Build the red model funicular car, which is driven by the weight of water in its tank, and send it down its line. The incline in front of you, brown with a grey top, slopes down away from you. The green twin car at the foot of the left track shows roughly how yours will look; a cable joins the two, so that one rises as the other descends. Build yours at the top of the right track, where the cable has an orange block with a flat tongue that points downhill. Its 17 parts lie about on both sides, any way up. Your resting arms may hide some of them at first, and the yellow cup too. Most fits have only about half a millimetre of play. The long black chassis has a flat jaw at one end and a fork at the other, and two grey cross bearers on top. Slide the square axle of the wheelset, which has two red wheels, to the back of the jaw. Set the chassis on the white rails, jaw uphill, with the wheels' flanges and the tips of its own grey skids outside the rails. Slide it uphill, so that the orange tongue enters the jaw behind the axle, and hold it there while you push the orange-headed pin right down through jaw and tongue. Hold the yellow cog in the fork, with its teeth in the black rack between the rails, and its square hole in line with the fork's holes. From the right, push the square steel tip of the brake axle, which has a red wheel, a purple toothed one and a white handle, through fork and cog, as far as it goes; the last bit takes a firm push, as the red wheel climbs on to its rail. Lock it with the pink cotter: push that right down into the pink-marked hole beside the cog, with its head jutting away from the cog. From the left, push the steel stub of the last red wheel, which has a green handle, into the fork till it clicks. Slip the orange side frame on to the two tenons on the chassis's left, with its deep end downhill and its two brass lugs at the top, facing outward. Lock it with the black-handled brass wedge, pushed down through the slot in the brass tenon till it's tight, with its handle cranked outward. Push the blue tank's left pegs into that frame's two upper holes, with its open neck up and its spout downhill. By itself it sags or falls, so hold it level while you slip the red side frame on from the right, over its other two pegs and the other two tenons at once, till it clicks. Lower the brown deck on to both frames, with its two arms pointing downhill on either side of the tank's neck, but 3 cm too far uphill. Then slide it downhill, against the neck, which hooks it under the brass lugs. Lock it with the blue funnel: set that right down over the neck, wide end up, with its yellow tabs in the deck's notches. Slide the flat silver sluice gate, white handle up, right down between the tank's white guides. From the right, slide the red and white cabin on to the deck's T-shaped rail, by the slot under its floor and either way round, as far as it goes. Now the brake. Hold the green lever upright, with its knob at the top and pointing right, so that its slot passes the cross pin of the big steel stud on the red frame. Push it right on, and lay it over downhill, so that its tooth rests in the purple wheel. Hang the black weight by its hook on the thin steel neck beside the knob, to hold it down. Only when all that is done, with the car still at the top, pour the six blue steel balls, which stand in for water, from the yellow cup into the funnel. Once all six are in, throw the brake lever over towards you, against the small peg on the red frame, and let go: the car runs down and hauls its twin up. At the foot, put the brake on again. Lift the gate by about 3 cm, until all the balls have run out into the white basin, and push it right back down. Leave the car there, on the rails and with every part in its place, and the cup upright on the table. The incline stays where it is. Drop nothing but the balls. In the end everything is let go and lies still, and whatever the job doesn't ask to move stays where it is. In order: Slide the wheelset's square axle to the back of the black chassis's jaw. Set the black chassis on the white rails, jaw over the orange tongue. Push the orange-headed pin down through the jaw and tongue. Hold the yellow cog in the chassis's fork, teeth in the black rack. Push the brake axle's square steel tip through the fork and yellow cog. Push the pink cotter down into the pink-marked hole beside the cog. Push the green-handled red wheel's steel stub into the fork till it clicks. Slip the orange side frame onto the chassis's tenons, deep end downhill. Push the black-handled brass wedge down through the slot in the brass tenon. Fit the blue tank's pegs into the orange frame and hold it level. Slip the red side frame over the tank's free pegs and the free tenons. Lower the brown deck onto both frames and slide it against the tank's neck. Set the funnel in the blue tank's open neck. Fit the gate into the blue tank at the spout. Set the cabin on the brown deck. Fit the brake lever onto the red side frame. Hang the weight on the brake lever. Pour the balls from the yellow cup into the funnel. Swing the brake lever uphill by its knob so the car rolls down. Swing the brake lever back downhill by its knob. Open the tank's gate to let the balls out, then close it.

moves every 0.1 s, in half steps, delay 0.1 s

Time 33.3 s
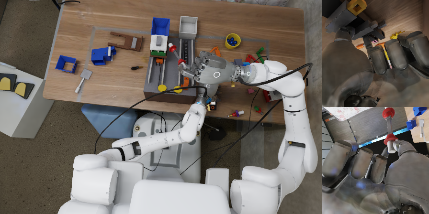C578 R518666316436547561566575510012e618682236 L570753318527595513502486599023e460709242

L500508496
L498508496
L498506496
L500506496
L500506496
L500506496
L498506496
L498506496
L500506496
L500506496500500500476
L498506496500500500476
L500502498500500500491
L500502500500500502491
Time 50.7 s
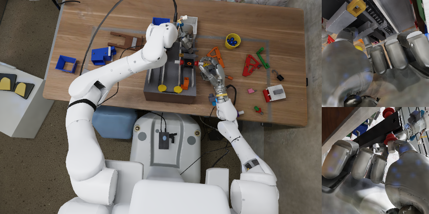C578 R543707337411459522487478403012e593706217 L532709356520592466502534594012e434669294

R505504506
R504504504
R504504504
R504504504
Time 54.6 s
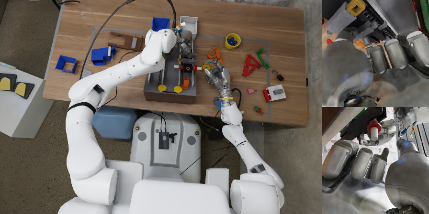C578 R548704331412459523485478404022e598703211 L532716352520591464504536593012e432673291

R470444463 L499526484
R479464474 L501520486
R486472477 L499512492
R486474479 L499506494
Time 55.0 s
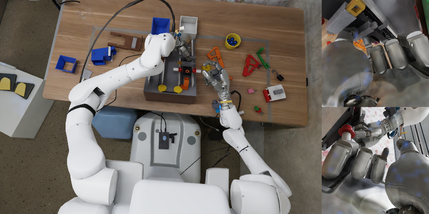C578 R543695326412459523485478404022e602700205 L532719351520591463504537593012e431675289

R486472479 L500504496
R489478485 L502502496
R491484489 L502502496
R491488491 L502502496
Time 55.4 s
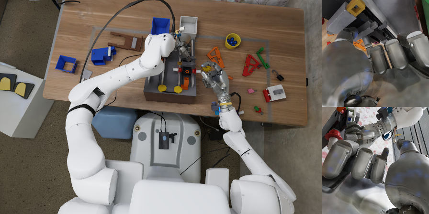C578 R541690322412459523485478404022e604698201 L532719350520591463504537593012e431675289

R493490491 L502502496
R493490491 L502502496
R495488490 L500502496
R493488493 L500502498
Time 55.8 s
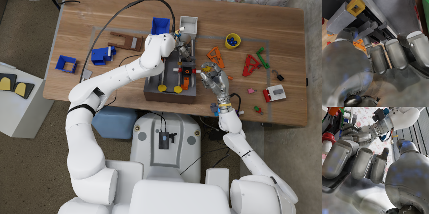C578 R540688321412459523485478404022e605697200 L532719350520591463505536593012e431675289

R496494496
hold
hold
hold
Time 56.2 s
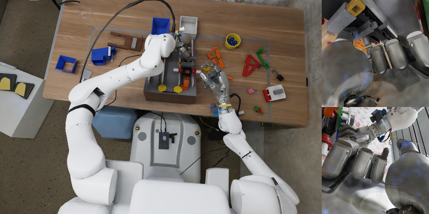C578 R539686320412459523485478404022e606697199 L532719350520591463505537593012e431675289

L498504500
L498504500
L500506498
L500508498498502500491
L498512496
L498514496
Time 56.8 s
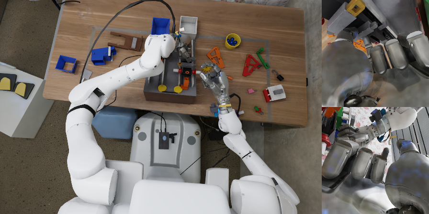C578 R539687320412459523485478404022e606697199 L532721350520591463505537593012e431676289

L498510496
L500508496
L500506496
L500506496
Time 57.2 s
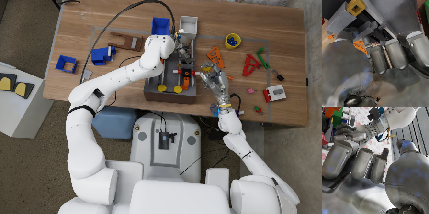C578 R539687320412459523485478404022e606697199 L531722349520591462505537593012e431676288

L500504496
L500504496
L500504496
L500504496
L500504496
L500504496
L500504496
L500504496
L500504496
L500504498
L500502498
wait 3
L500502496502500502491
L500500496
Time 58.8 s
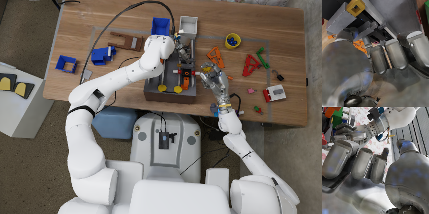C578 R539687320412459523485478404022e606697199 L531722349520591463505536593012e430677288

L501500494
L499500490
L499496486
L499496484
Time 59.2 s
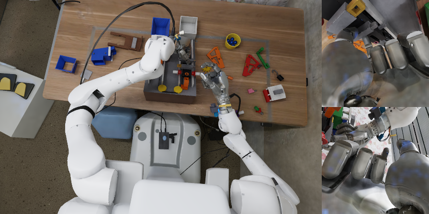C578 R539687320412459523485478404022e606697199 L531722348519591464505536593012e430677288

L499496484
L499498490
L499500494
hold
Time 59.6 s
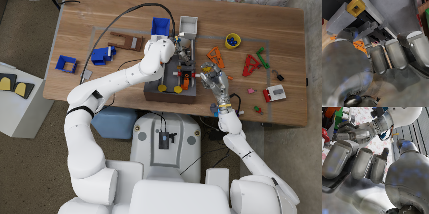C578 R539687320412459523485478404022e606697199 L531721346519591464505536593012e429677288

hold
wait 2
L499500492500500502491
L499498486
L499496484
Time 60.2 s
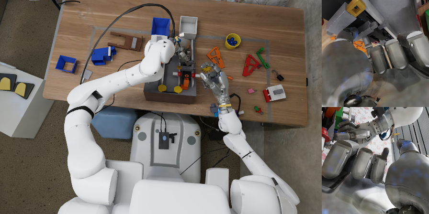C578 R539687320412459523485478404022e606697199 L531721345519591464505535593012e429677288

L499496484502502502491
L499496484
L501498486
L503500490
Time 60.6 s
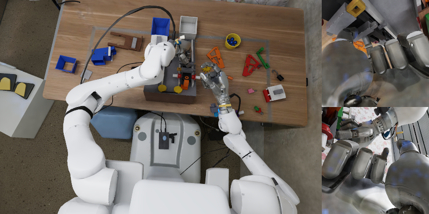C578 R539687320412459523485478404022e606697199 L531720343518592466505534594012e428677287

L503502492
L503502494
L503502494
L503502494
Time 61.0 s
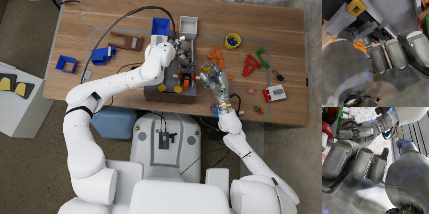C578 R539687320412459523485478404022e606696199 L531719342518592466504534594012e428676287

L503502494
L503502494
L503502494
L503502494
L503502494
L503502494
L503502494
L503502494
L503502494
R520522504497502486500 L503502494
R539544510493504472500 L503502494
R537538511496504476500 L503502494
R539538508496504474500 L503502494
R543548510493504469500 L503502494
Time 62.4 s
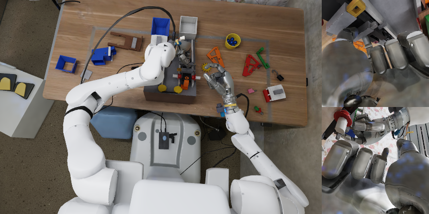C578 R545694321407475526480477405022e612691199 L531719342518592466504534594012e428676287

R539538510494504476500 L503502494
R537538511496504476505 L503502494
R543548510493504471505 L503502494
R539538512494504476500 L503502494
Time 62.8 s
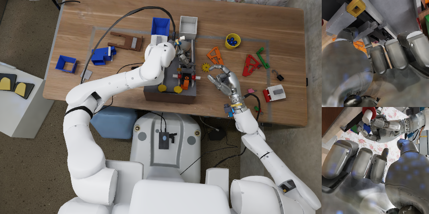C578 R552701323404491528474477406025e616685199 L531719342518592466504534594012e428676287

R537536511496504476500 L503502494
R543546510495504470500 L503502494
R539538510496504478500 L503502494
R539538510496504476500 L503502494
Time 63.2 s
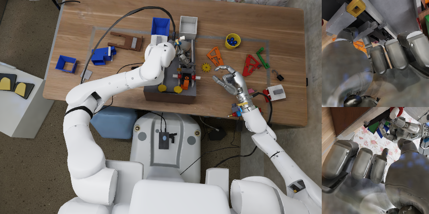C578 R559710325405510531468479408026e621679200 L531719342518592466504534594012e428676287

R543548510493504471500 L503502494
R537536511494504476500 L503502494
R537536511496504476505 L503502494
R543546510495504470505 L503502494
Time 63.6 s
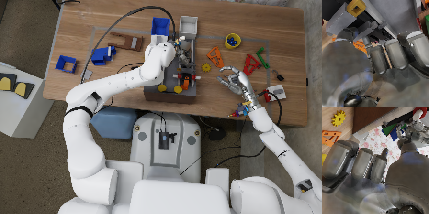C578 R566717327409527532462482409027e624675201 L531719342518592466504534594012e428676287

R537536511496504478500 L503502494
R537536511494504476500 L503502494
R543546512493504471500 L503502494
R535532511496502478500e500498498 L503502494
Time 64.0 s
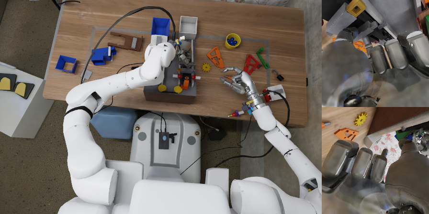C578 R574726329416544533457485411030e626671202 L531719342518592466504534594012e428676287

R535536509496502478500e497504494 L503502494
R545544512493506471500 L503502494
R539534510496506476500 L503502494
R533532511496502478505e498504500 L503502494
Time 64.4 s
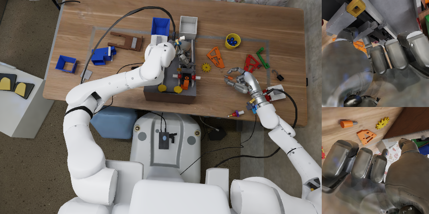C578 R581734331427559533452490413030e626670203 L531719342518592466504534594012e428676287

R539546510493502472505e496510500 L503502494
R537532513496504478500 L503502494
R533526513498504478500 L503502494
R533534513496504476500 L503502494
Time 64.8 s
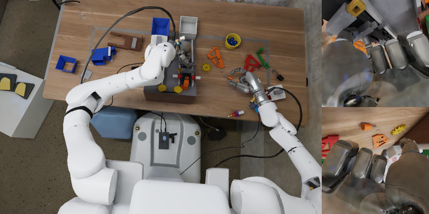C578 R589743333440573532449496414034e626670204 L531719342518592466504534594012e428676287

R531536511494504478500 L503502494
R515518507497502488500e494516499 L503502494
R513514505499500490500e491518495 L503502494
R515514505499502490500 L503502494
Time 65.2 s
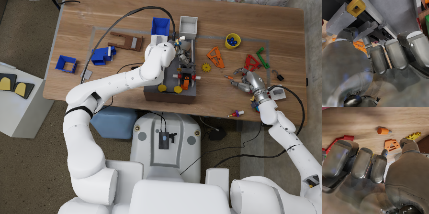C578 R593748334449580531448499415034e626671205 L531719342518592466504534594012e428676287

R519516506499502488500 L504502496
R513516505497502492500 L503502494
R508514503497500494500 L503502494
R510512503497500492500 L503502494
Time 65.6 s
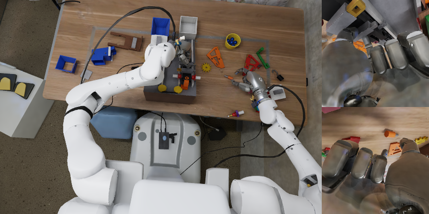C578 R596750335454584530447502415034e625672205 L531719342518592466504534594012e428676287

R510512503499502492500 L503502494
R510512503499502492500e494512499 L504502496
R504510502e494514497 L504502496
R502504502 L503502494
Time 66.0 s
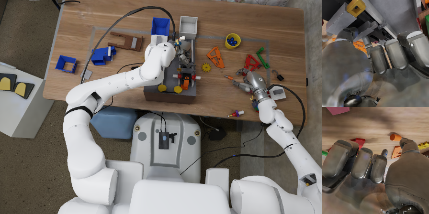C578 R598753335459586530447504416034e625673205 L531719342518592466504534594012e428676287

R502498504 L503502494
L503502494
L504502496
L504502496
L503502494
L503502494
L503502494
L504502496
L504502496
L503502494
L503502494
L503502494
R495512507500494500500 L504502496
R489520511500490498500 L504502496
